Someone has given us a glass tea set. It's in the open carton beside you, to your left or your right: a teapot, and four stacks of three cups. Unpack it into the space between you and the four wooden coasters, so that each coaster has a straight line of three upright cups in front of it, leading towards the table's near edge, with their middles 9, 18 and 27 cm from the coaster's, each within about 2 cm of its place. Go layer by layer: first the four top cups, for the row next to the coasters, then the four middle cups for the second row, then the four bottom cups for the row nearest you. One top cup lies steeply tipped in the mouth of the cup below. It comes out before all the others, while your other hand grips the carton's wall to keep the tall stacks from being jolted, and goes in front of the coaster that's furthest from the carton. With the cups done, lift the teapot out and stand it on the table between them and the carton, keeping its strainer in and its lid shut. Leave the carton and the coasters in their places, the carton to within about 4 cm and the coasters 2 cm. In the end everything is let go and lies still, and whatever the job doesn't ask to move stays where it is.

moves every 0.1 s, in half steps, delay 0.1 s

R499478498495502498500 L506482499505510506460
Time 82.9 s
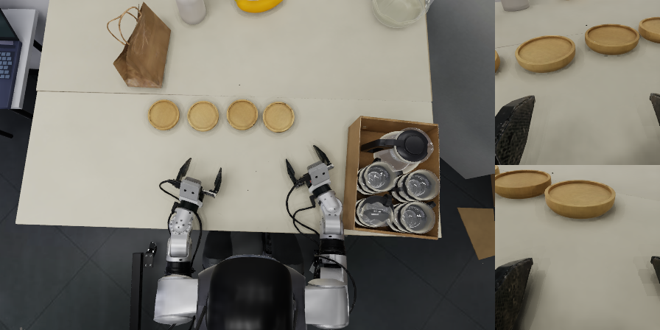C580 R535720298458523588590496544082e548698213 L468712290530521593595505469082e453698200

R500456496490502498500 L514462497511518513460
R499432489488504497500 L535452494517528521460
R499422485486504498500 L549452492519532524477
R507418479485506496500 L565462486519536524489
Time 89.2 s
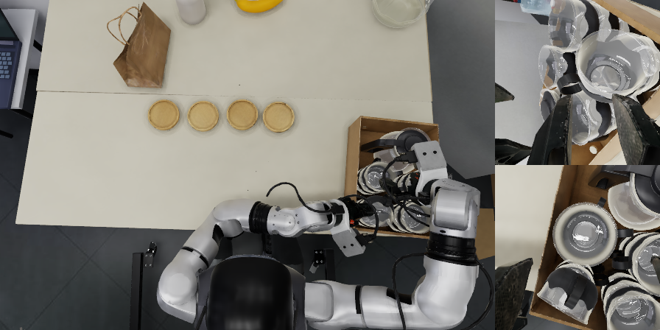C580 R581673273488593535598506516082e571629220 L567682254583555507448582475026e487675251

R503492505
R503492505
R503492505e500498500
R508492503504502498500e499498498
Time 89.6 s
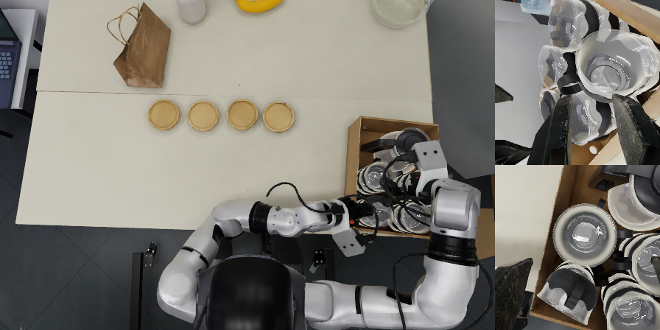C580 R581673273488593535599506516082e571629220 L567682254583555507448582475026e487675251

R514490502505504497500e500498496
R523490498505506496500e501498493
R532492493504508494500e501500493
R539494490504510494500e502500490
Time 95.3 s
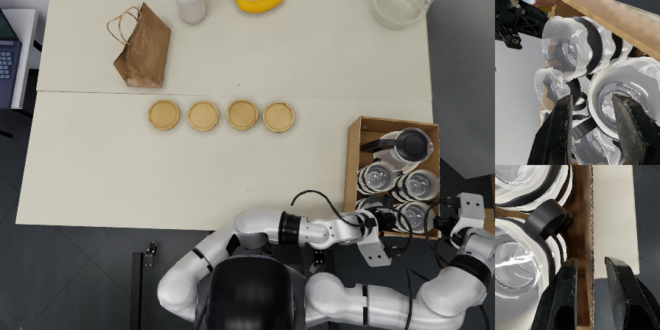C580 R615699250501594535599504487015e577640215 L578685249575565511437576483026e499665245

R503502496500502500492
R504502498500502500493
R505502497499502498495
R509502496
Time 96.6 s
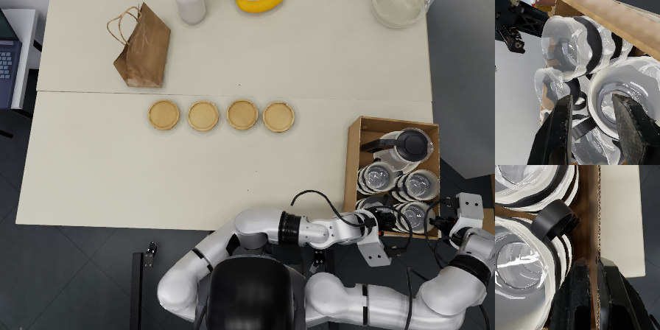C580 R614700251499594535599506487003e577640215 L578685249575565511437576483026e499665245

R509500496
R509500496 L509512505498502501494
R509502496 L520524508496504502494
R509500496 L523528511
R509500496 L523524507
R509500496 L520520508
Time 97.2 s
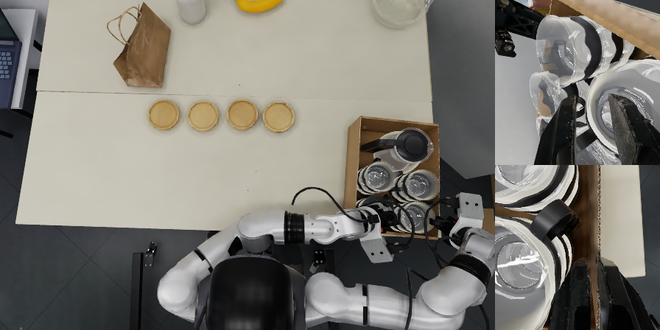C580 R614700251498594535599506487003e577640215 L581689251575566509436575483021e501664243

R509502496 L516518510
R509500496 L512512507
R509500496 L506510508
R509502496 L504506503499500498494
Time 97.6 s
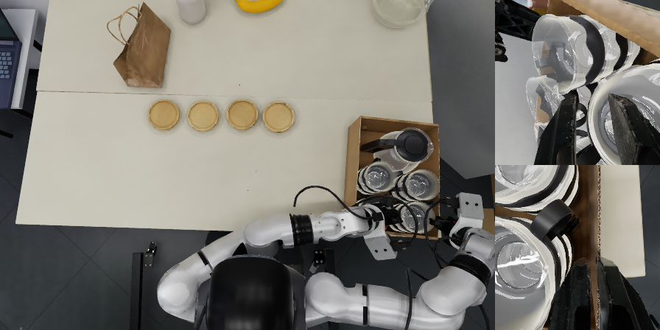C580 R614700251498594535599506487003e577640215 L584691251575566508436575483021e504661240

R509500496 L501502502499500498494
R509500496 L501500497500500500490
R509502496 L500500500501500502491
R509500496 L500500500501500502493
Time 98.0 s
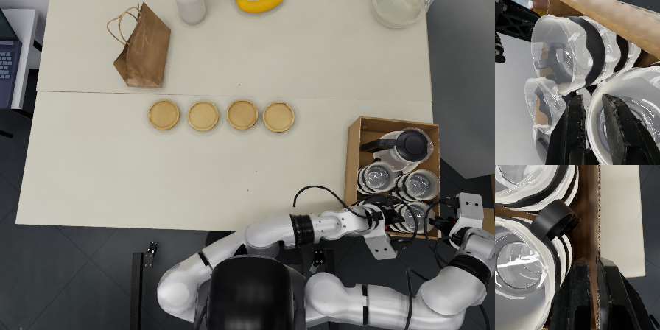C580 R614700251498594535599506487003e577640215 L585692252575565508437575482011e504661239

R509500496 L499502498501500502494
R509502496 L498502496500500500495
R509500496 L498502496500502500495
R509500496 L498502496501502502504
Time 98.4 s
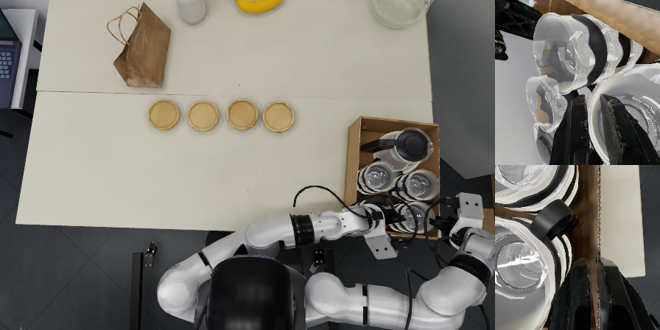C580 R614700251498594535599506487003e577640215 L585691252576565508437576482009e504661240

R509500496 L498482496
R509500496 L496462497500498500500
R509502496 L479444503493488495500
R509502496 L462440509487480491500
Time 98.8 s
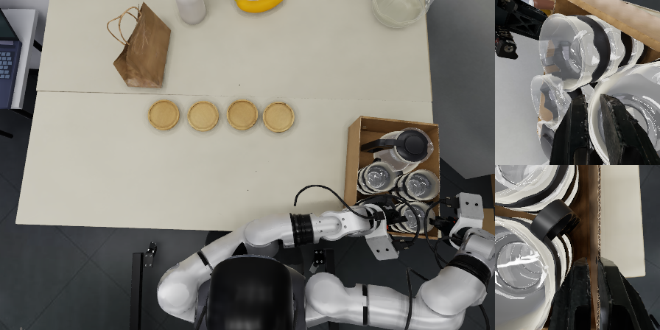C580 R614700251498594535599506487003e577640215 L584688252575565508437575481009e503661241

R509500496 L444446518486476489500
R511500495 L437454517488478488500
R509502496 L432464520485478487500
R509502496 L431470523485478487500
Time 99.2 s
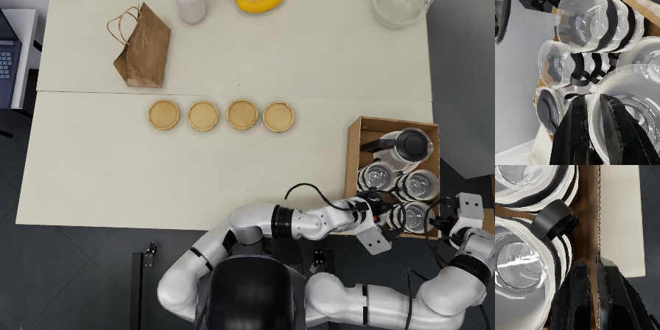C580 R614700251498594535599506487003e577640215 L574681257577562513445575463009e495667248

R509500496 L430476525486478489500
R509500496 L429480523488480488500
R509502496 L427484529488478488500
R509500496 L429484528487478486500
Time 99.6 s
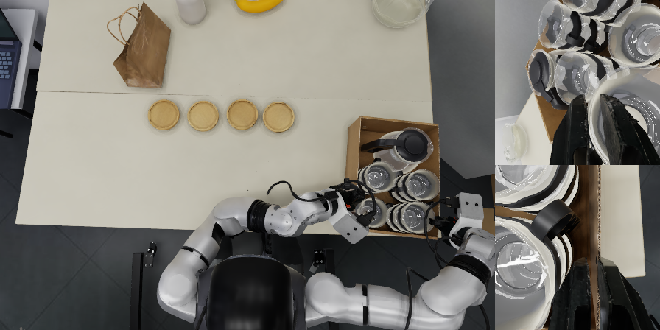C580 R614700251498594535599506487003e577640215 L560679263578560518456573448009e486674252

R509500496500502496514 L432488529487478486500
R509502496498502496514 L431490531489478487500
R507502496498502496509 L432492533489478487500
R505502496 L431496536489476487500
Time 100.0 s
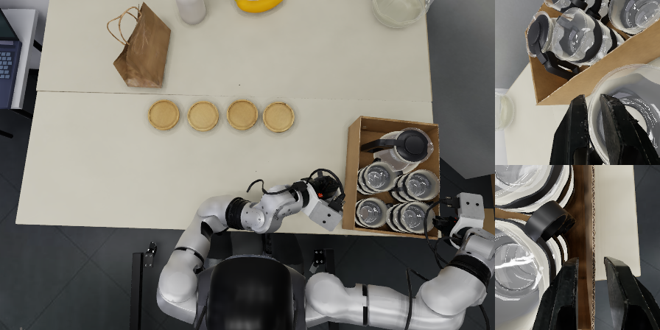C580 R615700251501594535599504487015e577640215 L547679269579557523468570436009e477679253

R505488496 L431498536488476488500
R503476496 L431500536490476489500
R504456498501502502500 L430500539490476489500e445514496
R502446499 L432502538490476489500e445512491
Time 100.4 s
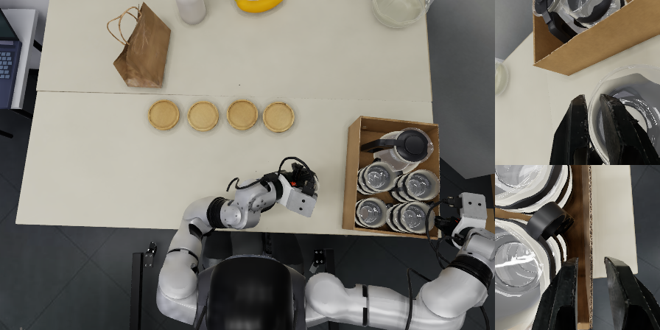C580 R615697250501594535599504487015e577639214 L535681275578555531482566427009e468684252

R504438498 L433506535488478488500
R505436496 L433506532489478487500
R496440500504488500511 L433504535489476487500
R487446504510476502511 L433504535492476488500
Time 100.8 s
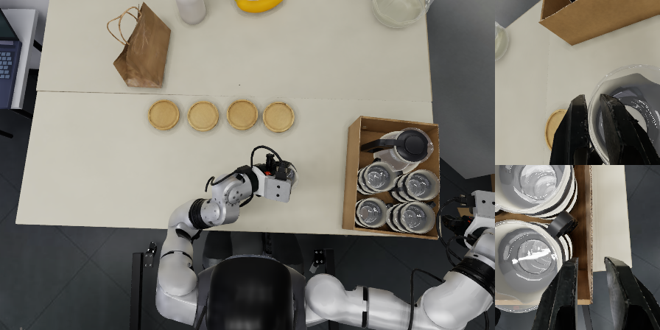C580 R615687251499593536599506488017e576638213 L522684282575554537498559420009e459687249

R469462515512464503506 L432506533490476489500
R453476527515458504500 L430506534491478491500
R443486534516456506500 L429506532491476491500
R438490537517454507500 L427508533490476489500
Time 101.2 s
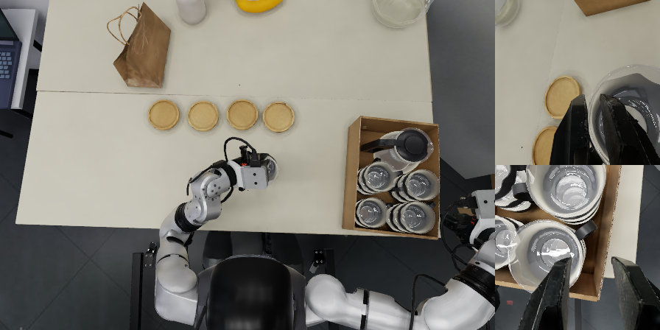C580 R610681253490591541599507507025e576637210 L509686288572553545514553416009e452690244

R435492540518454509500 L426510531490476489500
R434494539518454509500 L425508532491476491500e466500481
R433494535518454509500 L424508530489476492500e467496483
R432492533518456509500 L426508527488476490500
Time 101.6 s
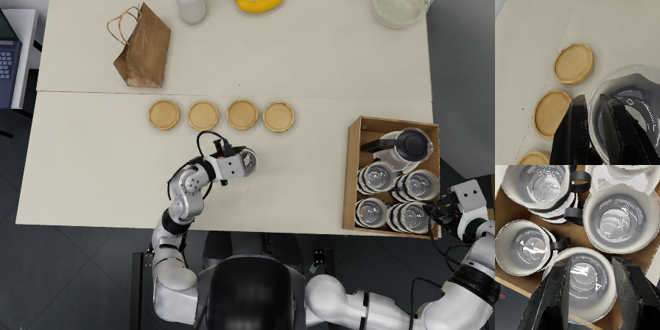C580 R599680259474586545593510535025e576637208 L495689294567553552529546416009e447691239

R429494532520456508500 L426510527488474488500
R428496531519456506500 L424510526488474490500
R426496531519454506500 L422510527489474492500
R426494531520456508500 L423512524489476492500
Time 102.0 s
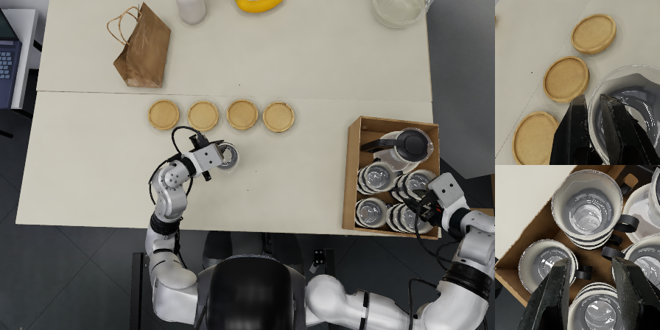C580 R587680265459580544580509559025e576637208 L482692298561553558546536419009e444691236

R427496533520456508500 L423512524489476492500
R429498532520456508500 L422512522489476492500
R444510527517460507500 L420512523487476491500
R460520522514468506500 L419514521487476491500
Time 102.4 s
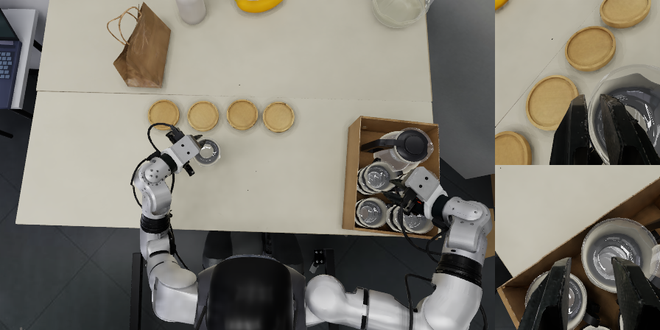C580 R575680270445574539562505578025e576638211 L468695303554555563560528425009e441691235

R479514512511482504500 L419514521488476490500
R495502507508494503500 L422510522491476491500
R500496504 L423510524491474491500
R500496504 L423510524489474492500
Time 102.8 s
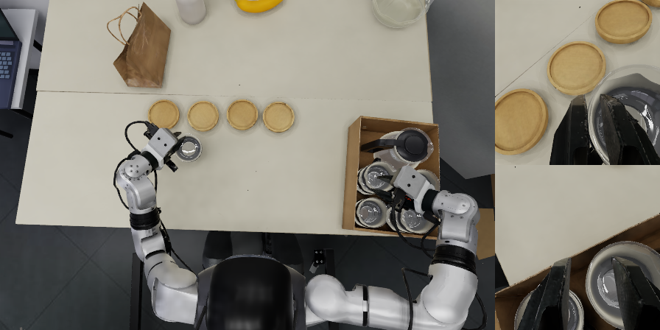C580 R571683271439571535552503585025e577639214 L454699306547558566572518433009e439689235

R500496504 L422514522488474490500
R500496504 L426516521489476492500
R500496504 L452512515493484495500
R497496504 L461512512496486495500
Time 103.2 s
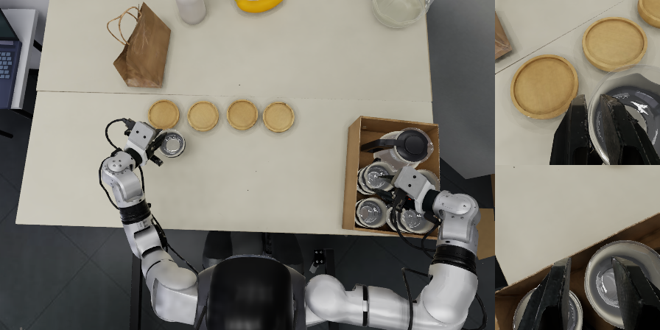C580 R572683271439571536552502585025e577639214 L441703310540561569583509444009e437686237

R497498504 L464510513496486495500
R497498504 L464510513496486495500
R497496504 L469508510496488497500
R497496504 L481500507499494498500
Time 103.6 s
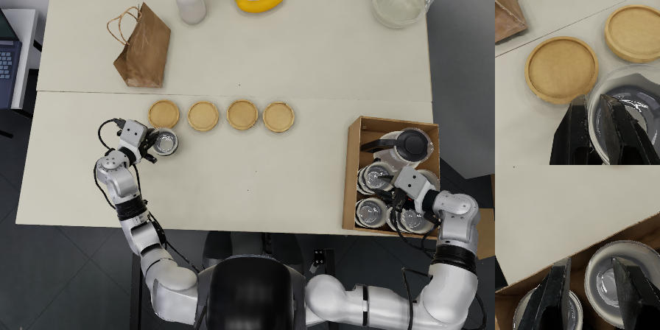C580 R572683271439571536553502585025e577639214 L435707311536563569587503452009e437685239

R497496504 L486500507500496500500
R497496504 L490500507500496500500
R497496504 L491502509500494500500
R497496504 L493502508502494499500
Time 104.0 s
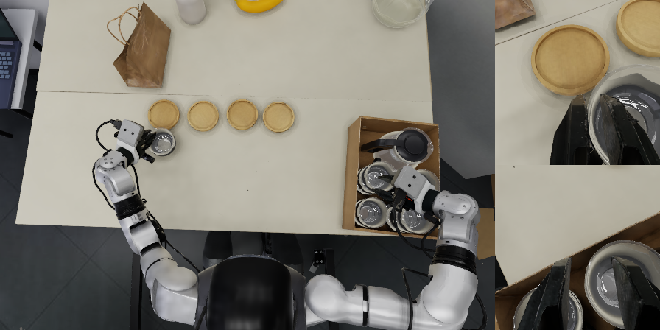C580 R572683271439571536553502585025e577639214 L432709311534564569589501455009e437684240

R497496504 L495504507501496497500
R497496504 L495504507500496500500
R497496504 L496500506
R497496504 L499492507
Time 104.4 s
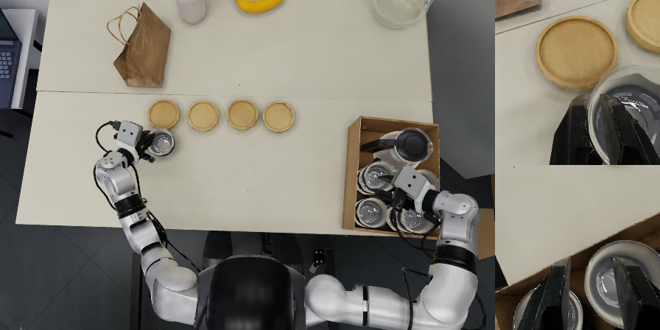C580 R572683271439571536553502585025e577639214 L431712312532565569591499459009e437684240

R497496504 L501490506
R499498503 L501488506
L502488508
L502488508
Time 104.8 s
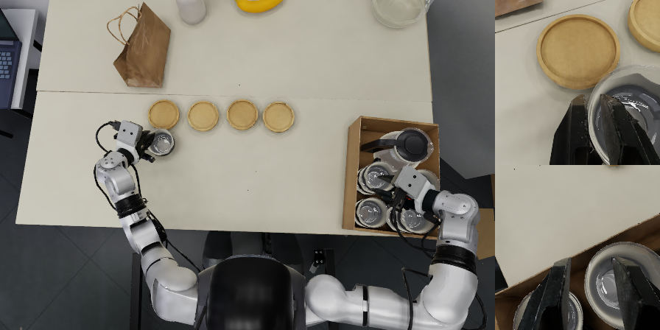C580 R571683271439570536553502585025e577639214 L430712312532565569591499459009e437684240

L501488506
L503488505
L503488505
L503488505
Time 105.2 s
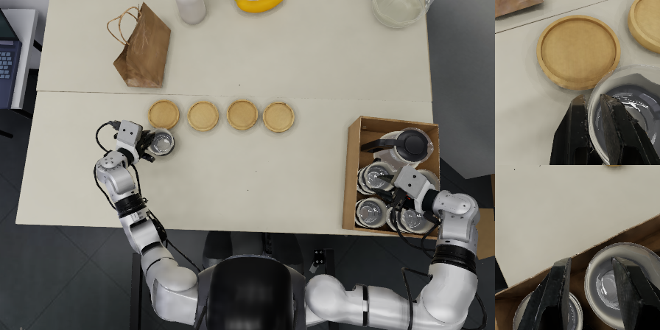C580 R571683272439570536553502585025e577639214 L430712312532565569591499460009e437684240

L503490505
L503490505
L502492504
L502492504
L502492504
L502494504
L502494504
L500494504
L499494503
L499494503
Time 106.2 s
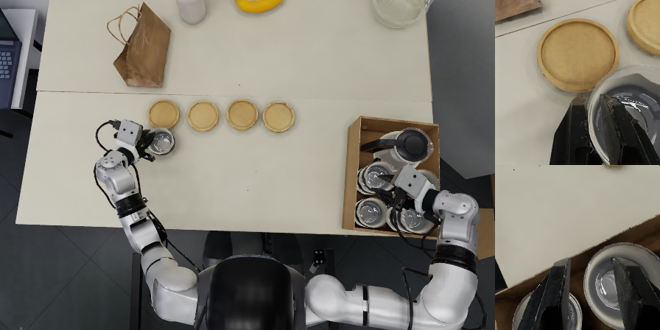C580 R571683272439570536553502585025e577639215 L431711312532564570591499459009e437684240

L499494503
L499496503
L499496503
L499496503
L499494503
R500516500 L499504503
R500532500 L499514503
R499542498 L501520502
R501542497 L501520502
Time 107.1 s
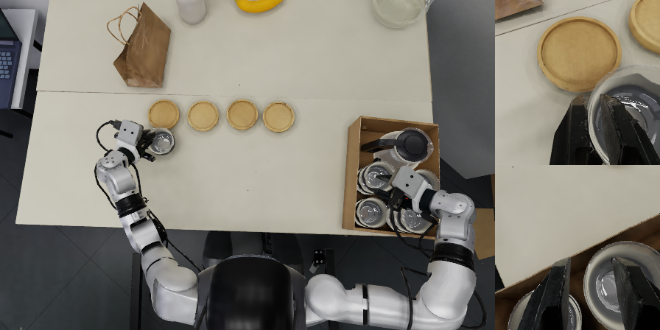C580 R571686272438570536552502585025e577639216 L431713312531565570591500459009e437684240

R501536497 L500516500
R502530499 L498512501
R504520498 L500506500
R504514498
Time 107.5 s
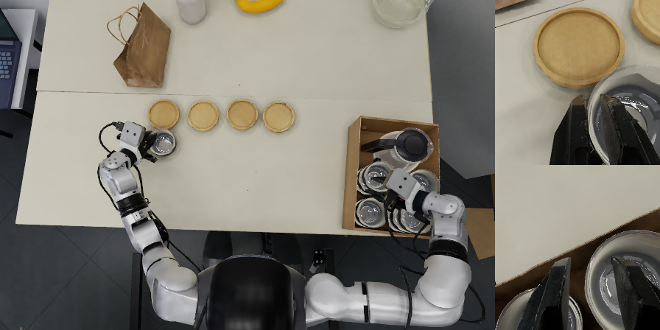C580 R571692272438570536552502585025e577641218 L431715312531565570591500459009e438685240

R503508496497500499494 L501500502502500499519
R503504496497500499494 L500500500502500499519
R505504496497502499488 L502500499501500497512
R503504496498502501488
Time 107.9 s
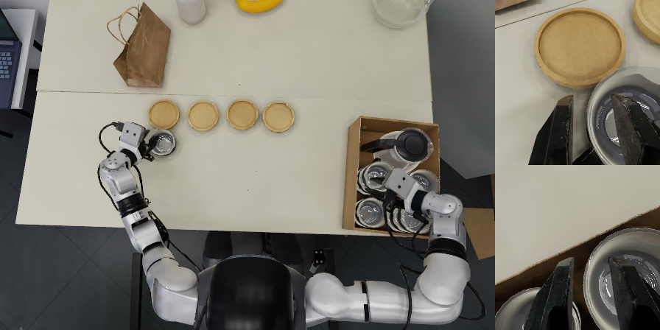C580 R571693272438570536552502585019e577641218 L430716312531564570591500459026e438685240

R503502496498500501490
R503502496498500501493
R503502496497500499495
R500504496497500499495
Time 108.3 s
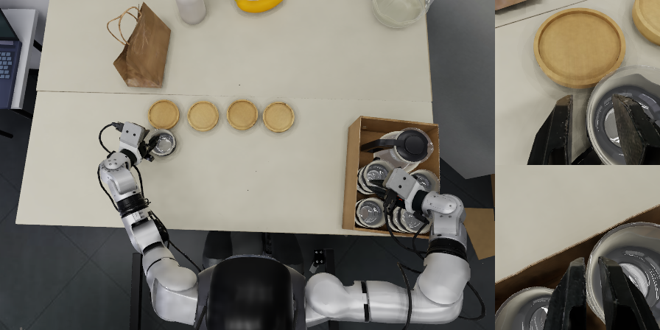C580 R571693272438570536552502585007e577641219 L431715312531564570591500459026e438685240

R500504496497500499495
R500504496497500499495
R500484496497500499504 L500476500
R500464496 L500452500
R480450505 L501434488503504501500
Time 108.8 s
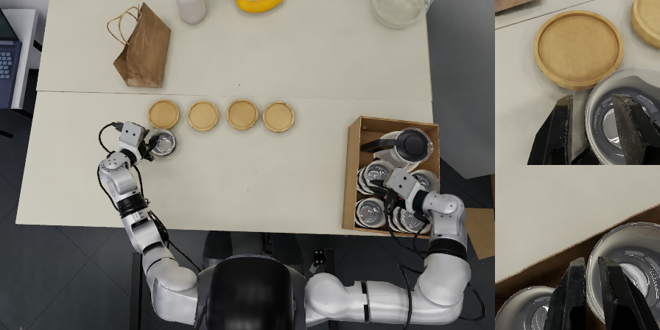C580 R571691272438570536552502585006e577641218 L431714312532564570591499459026e437685240

R459450511498496501500 L503428479506508499500
R435468518498494501500 L508432463507512496500
R428482522498494501500 L510438453508514494500
R423494524 L512440447511514495500
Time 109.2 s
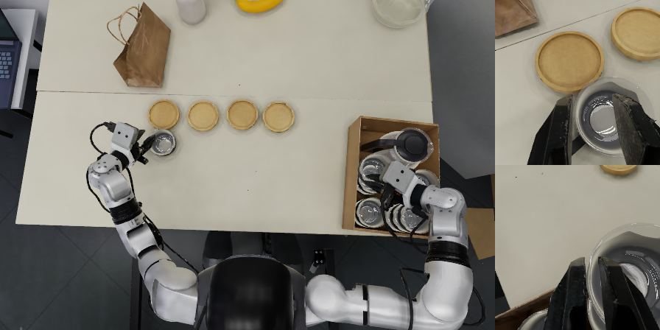C580 R564683275437570535551503586006e577639216 L432703308536562570589499454026e434684237

R424500526497494499500 L514438446513514494500
R421504525 L514438446511512495500
R422504527500496500500 L511438446511512495500e469486455
R420504523 L513440445511512495500e466480452
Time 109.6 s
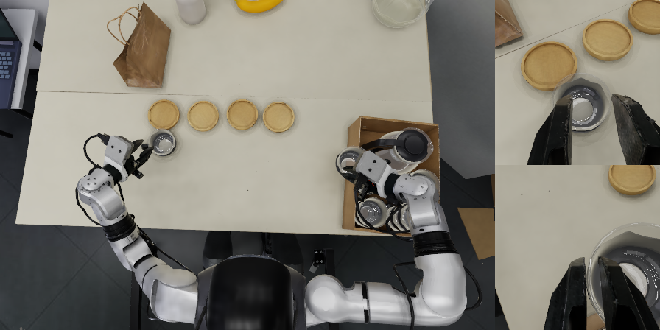C580 R551684279437570532549504587006e576639219 L434693298544556570585499447026e431685230

R420504523501494502500 L518440445510514493500
R420506523 L518440447512512492500
R423506524 L515442444510512493500
R422506522502496499500 L512442443509510496500
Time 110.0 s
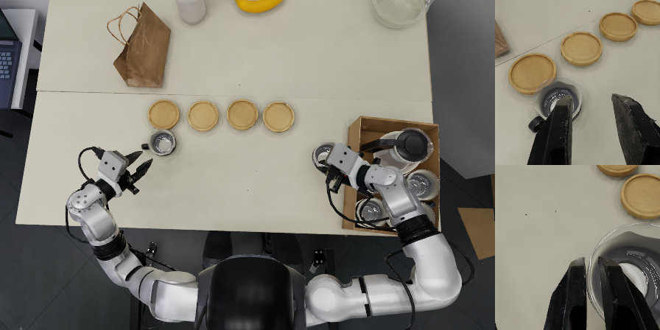C580 R538686283436570530547505588006e575639226 L438684288552551569580499440026e426682222

R424506522 L510442444509510496500e478474460
R421508521502496499500 L509452451508510494500e480474459
R423506520 L509458460508510494500
R421506521503496501500 L503470479506504495500
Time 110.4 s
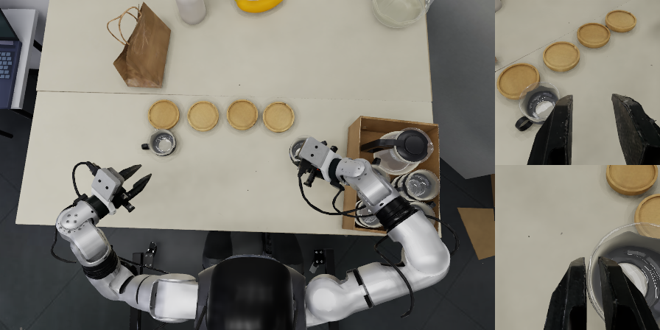C580 R524689287435571528545505589006e572640236 L440675278559547566575500434026e424679216

R424506522 L496484491
R422506522504496500500 L492496497
R426506522 L493500499e492484479
R426506522 L493500499e490482476
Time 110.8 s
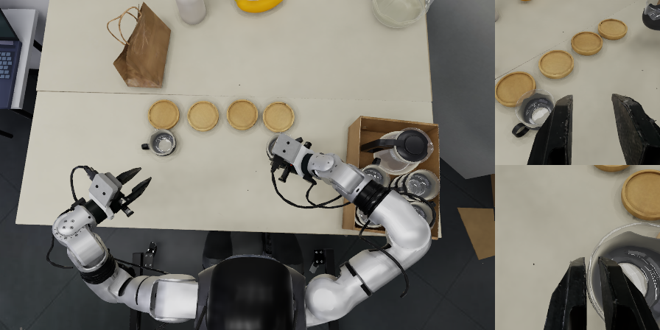C580 R510692290434571526542506591006e566643245 L441673276560544566574500432026e423678215

R426506522 L494496501
R426506522504500500500 L492494502
R429504523 L489496501
R426506521 L487498502
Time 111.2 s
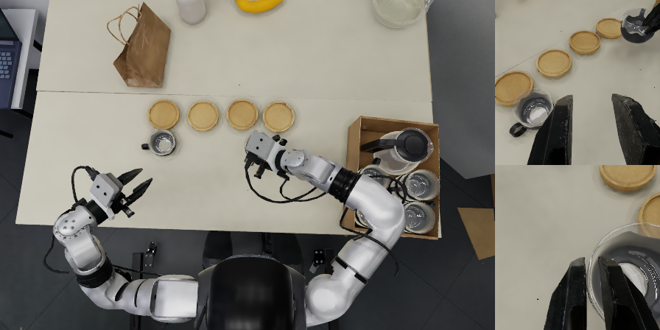C580 R496696292434571525541505591006e557646254 L442673276561545566573500432026e422676212

R428506522506500499500 L489498501e495488485
R426504521506500499500 L489498501e495486485
R425504519506500499500 L492498502
R425502519506500499500 L491494504
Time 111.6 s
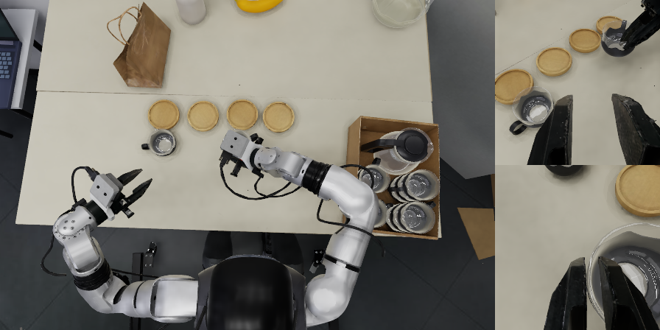C580 R482699293434571524540505592006e546650259 L442673276561545565573500432026e421675211

R425502519506500499500e430524512 L490496503
R428504522508502498500e429526505 L489498501
R432504520509502500500 L489498501
R460498522508502498500 L489498501
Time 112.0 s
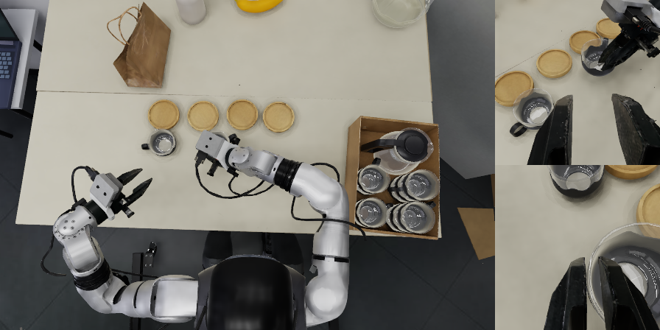C580 R468702294434571524539505592006e533654261 L442673276561545566573500432026e421675211

R469502519508502498500 L489498501e497490488
R470508517508500498500 L489498501e497488488
R468510511508498498500 L492496502
R475510512507498496500 L493496504
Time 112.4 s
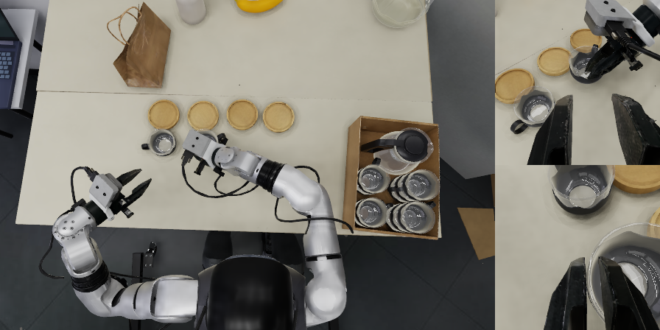C580 R460705296434571525540505591006e525657261 L441673276560545566574500432026e421674209

R487504511507500496500 L492498502
R494504510507500496500 L492498502
R497506508506498499500 L494498501
R495510509505498497500 L494498501
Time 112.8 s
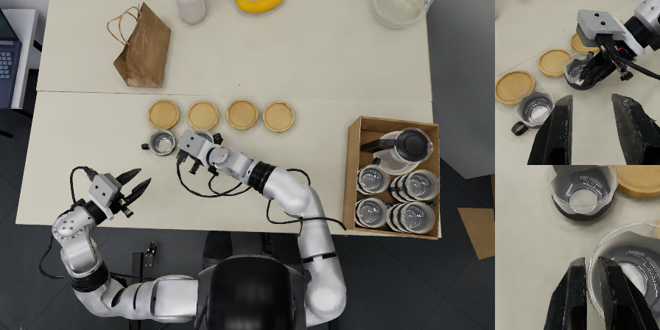C580 R458707296434571526541504591006e521659259 L441673276561544566574500432026e421674209

R495510507507496496500 L494498501
R495510507507496496500 L494498501
R497510508507498496500 L494498501
R499504507507498496500 L494500501
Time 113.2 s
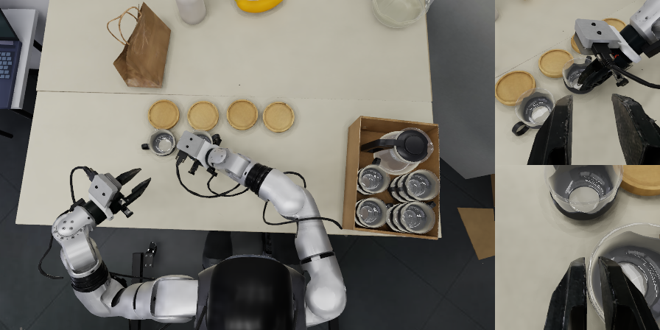C580 R457710297434571526541505591006e518660258 L441672276560544566574500433026e421674209

R501498506507498496500 L496500500
R502494504507496496500
R502494504505496497500
R499494503505496497500
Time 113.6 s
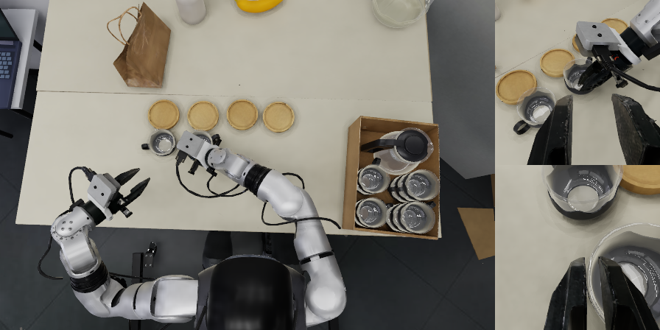C580 R456710297434570527542504591006e518661258 L441672276560544567574500433026e421673209

R499496503505496497500
R499496503507496496500
R499494503507496496500
R499496503507496496500
R499496503505496497500
R499494503505496497500
R499494503505496497500
R499496503505496497500
R499494503507496496500
R500494504507496496500
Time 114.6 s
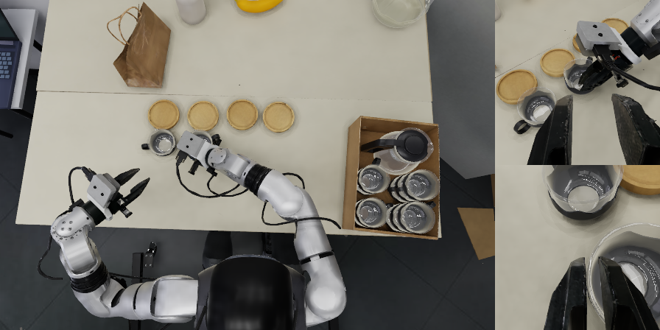C580 R456710297434570526541505591006e518661258 L440672276560544567574500433026e421673209

R501494502507496496500
R502496504507496496500
R499496503505496497500
R499496503505496497500
R499496503505496496500
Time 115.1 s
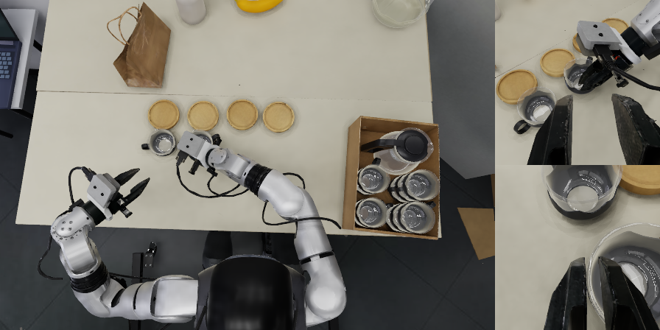C580 R456711297434570527541504591006e518661258 L440672276560544567574500433026e421673209

R499494503505496496500
R502494504507496496500
R502494504507496496500
R499492503507496496500
